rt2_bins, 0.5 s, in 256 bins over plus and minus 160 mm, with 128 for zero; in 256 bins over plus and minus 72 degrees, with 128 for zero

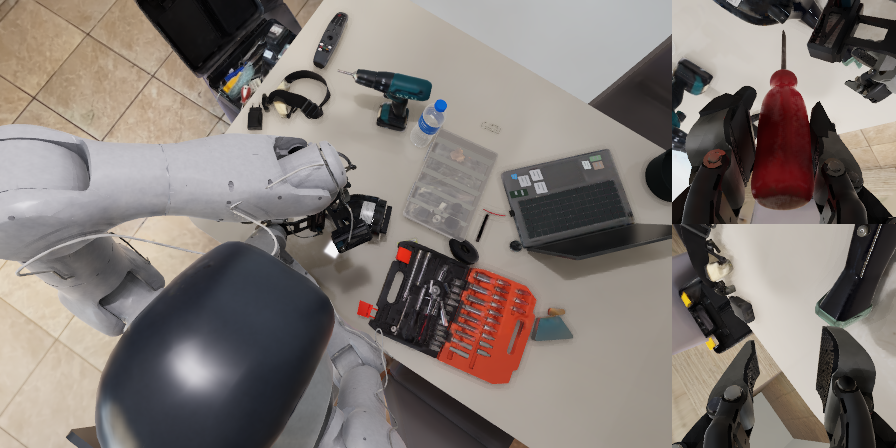R 322 192 93, 67 36 -65, -57 -32 -76, 42. L 349 61 300, 16 -2 -99, -84 51 -15, 32. Camera 199 -61 1086, 14 10 -99, 56 -83 0

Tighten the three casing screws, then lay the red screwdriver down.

0 128 128 131 129 128 129 149 148 156 115 113 121 160 255
